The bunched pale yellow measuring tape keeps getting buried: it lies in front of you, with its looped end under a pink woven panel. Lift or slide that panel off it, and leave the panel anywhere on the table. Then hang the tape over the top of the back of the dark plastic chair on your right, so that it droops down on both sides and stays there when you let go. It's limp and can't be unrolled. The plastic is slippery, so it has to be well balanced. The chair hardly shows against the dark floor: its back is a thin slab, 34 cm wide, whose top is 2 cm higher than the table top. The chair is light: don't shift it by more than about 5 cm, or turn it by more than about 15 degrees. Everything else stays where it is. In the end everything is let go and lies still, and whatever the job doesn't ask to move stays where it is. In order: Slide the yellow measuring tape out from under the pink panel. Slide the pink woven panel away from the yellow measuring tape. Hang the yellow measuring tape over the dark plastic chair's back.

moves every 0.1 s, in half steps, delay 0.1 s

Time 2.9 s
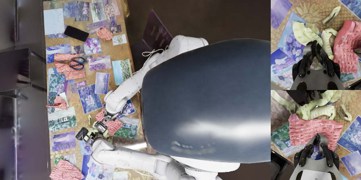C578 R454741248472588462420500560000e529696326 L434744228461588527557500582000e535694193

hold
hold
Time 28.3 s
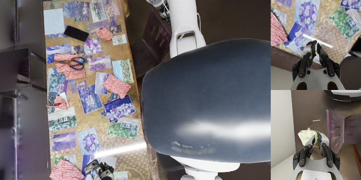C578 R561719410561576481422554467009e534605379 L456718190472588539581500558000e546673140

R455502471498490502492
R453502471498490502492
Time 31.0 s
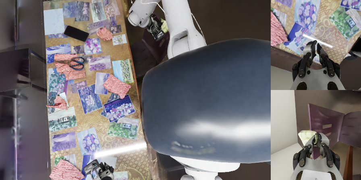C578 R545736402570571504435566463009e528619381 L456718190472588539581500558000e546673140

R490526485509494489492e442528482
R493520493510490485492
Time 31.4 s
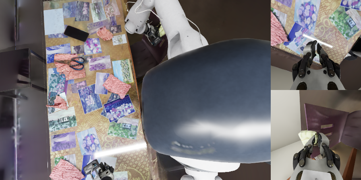C578 R543741400575565511441574467009e519626378 L456718190472588539581500558000e546673140

R494522497509492489492
R496522498509494489492
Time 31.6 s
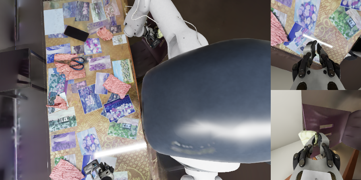C578 R542743399577562514444577469009e513629375 L456718190472588539581500558000e546673140

R496522498509496489492e448538461
R496522498507494489492
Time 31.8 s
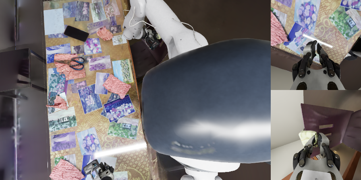C578 R542745398579558517448580471009e508633372 L456718190472588539581500558000e546673140

R494522499507492491492
R496524496507494491492e457544456
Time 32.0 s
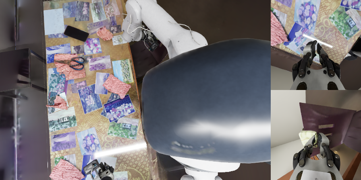C578 R541747398581555520451582472009e504637368 L456718190472588539581500558000e546673140

R496524496507494489492e456548448
R496522502509494489492
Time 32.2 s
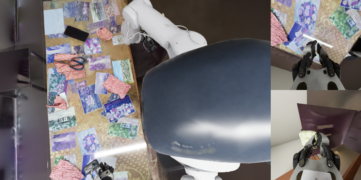C578 R541750397582552522454584473009e500641364 L456718190472588539581500558000e546673140

R498514500505496493492
R500506498e493512487
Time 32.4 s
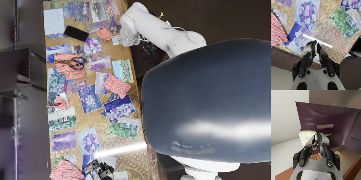C578 R540751398584549525457587475009e497645361 L456718190472588539581500558000e546673140

hold
hold
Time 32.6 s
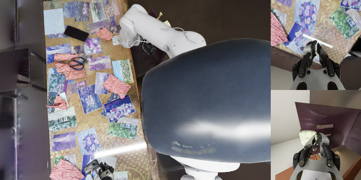C578 R540752397584548526458587475009e497646360 L456718190472588539581500558000e546673140

hold
hold
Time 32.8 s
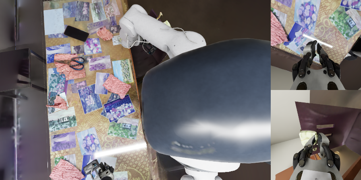C578 R540752397584548526458587475009e497646360 L456718190472588539581500558000e546673140

hold
hold
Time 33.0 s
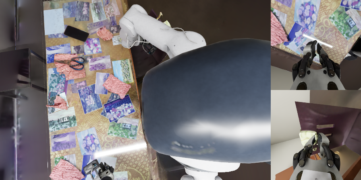C578 R540752397584548526458587475009e497646360 L456718190472588539581500558000e546673140

hold
hold
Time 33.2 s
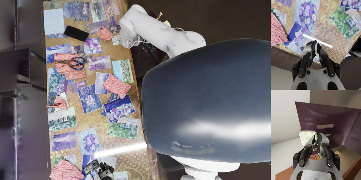C578 R540752397584548526458587475009e497646360 L456718190472588539581500558000e546673140

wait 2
R500500500500500500540
R500500500500500500540
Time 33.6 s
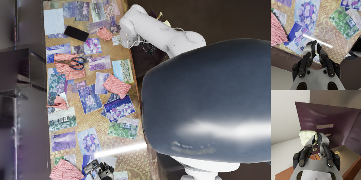C578 R540752397584548526458587475013e497646360 L456718190472588539581500558000e546673140

R500500500500500500540
R500500500500500500525
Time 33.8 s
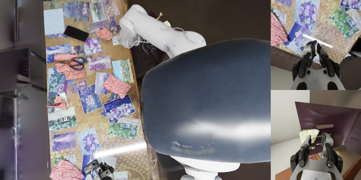C578 R540752397584548526458587475042e497646360 L456718190472588539581500558000e546673140

R500500500500500500512
hold
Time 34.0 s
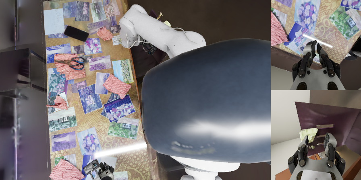C578 R540752397584548526458587475058e497646360 L456718190472588539581500558000e546673140

hold
hold
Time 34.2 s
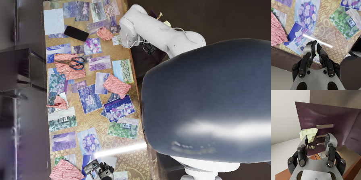C578 R540752397584548526458587475060e497646360 L456718190472588539581500558000e546673140

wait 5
R487490491496500504500
R474478485495500509500
R466468484493500511500
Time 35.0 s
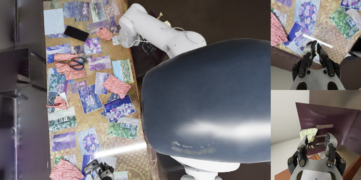C578 R539751396583550525456586473060e496643360 L456718190472588539581500558000e546673140

R468464483493502511500e474442483
R472452485492502515500e472424479
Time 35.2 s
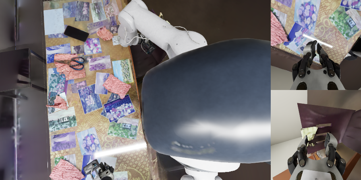C578 R536748394581554523453583471060e495638360 L456718190472588539581500558000e546673140

R473434495494496515500
R477428492492498515500
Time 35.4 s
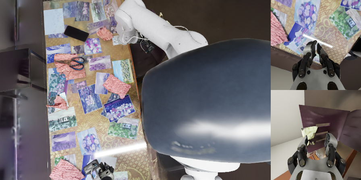C578 R533743393578559521449580469060e493630359 L456718190472588539581500558000e546673140

R481430488492500515500e498406482
R489458493495502511500e492446479
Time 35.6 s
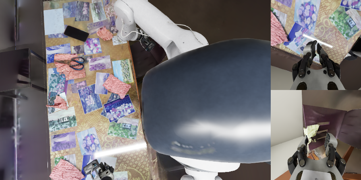C578 R531736392575563519444576466060e493621359 L456718190472588539581500558000e546673140

R492480505
hold
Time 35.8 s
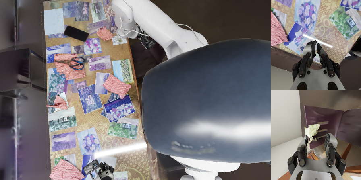C578 R530732391573566518442574465060e493616357 L456718190472588539581500558000e546673140

hold
hold
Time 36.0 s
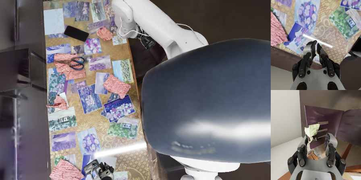C578 R530732391573566518442574466060e493616357 L456718190472588539581500558000e546673140

hold
hold
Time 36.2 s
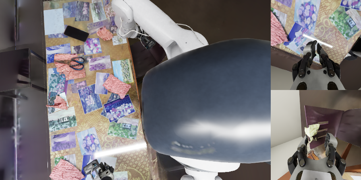C578 R530732391573566518442574466060e493616357 L456718190472588539581500558000e546673140

hold
hold
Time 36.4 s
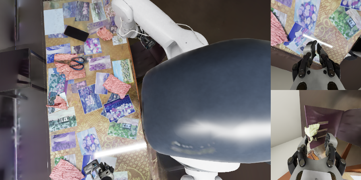C578 R530732391573566518442574466060e493615357 L456718190472588539581500558000e546673140

hold
hold
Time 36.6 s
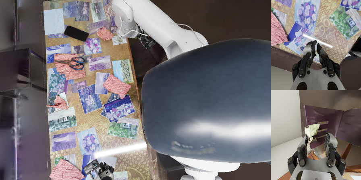C578 R530732391573566518442574465060e493615357 L456718190472588539581500558000e546673140

hold
hold
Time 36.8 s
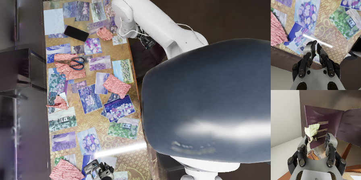C578 R530732391573566518442574465060e493615357 L456718190472588539581500558000e546673140

hold
hold
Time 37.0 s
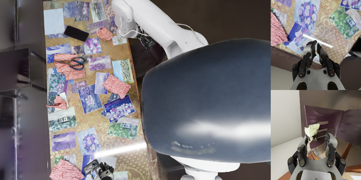C578 R530732391573566518442574465060e493615357 L456718190472588539581500558000e546673140

done
